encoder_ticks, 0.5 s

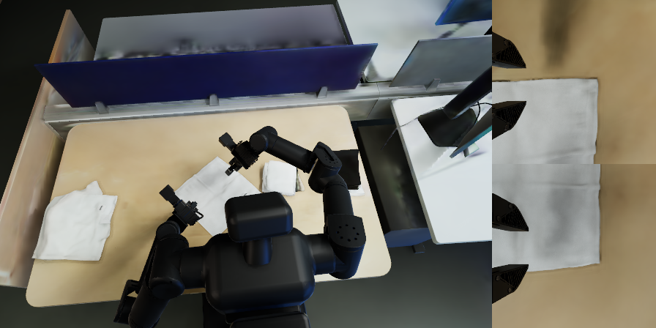R joints -68 -14 73 -72 -101 66 -35, 484 52 85, 18 27 -95, 65 -75 -9, 43. L joints 23 30 -2 -138 100 27 89, 298 265 87, 35 16 -92, 65 -75 12, 43. Camera -112 32 1289, 46 -3 -89, -8 -100 -1
1277,1884,2881,1230,896,2800,1650,43,2311,2387,2029,473,3183,2356,3060,43

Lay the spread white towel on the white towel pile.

1293,1884,2911,1237,956,2770,1669,44,2197,2525,1825,543,3193,2178,3071,44
